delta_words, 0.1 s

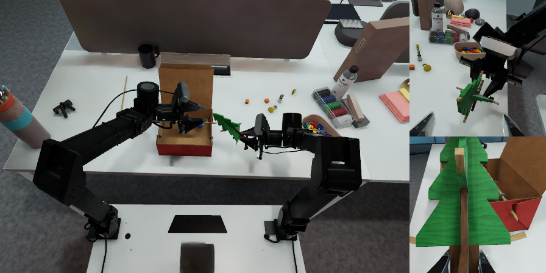R 153 753 487, -95 24 22, 22 -3 98, 22. L 8 631 492, 97 19 13, 16 -15 -98, 55. Camera 871, 2 84 54, 100 -3 0

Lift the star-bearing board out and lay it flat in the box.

R close 13 L right 6 up 2 away 1 tipnear 3 ccw 11 tipright 5 open 1
